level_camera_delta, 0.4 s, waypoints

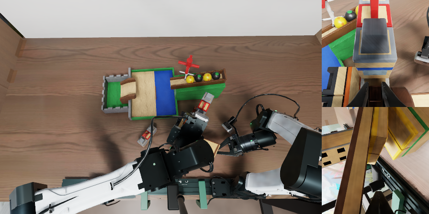R 201 699 76, -86 46 -21, 48 87 -5, 0. L 95 567 140, 40 58 71, 87 0 -49, 13. Camera 806, -2 94 34, 100 2 0

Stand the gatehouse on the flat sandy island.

R475461524503502499500 L500500499500501500487
